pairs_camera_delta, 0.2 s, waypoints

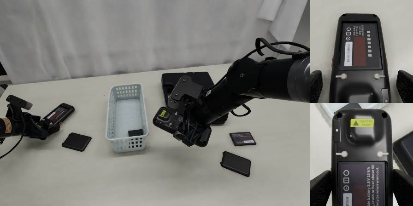R 76 57 480, -38 44 81, 44 -69 58, 69. L -384 72 642, 32 2 95, 90 30 -31, 89. Camera 516, 0 -73 -69

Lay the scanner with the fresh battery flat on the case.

R: position x=+16 y=-27 z=+19 rotation rx=-1.1 ry=+5.9 rz=+6.3 grip=-11 | L: position x=+0 y=+1 z=+3 rotation rx=+0.0 ry=+0.2 rz=-0.1 grip=+1
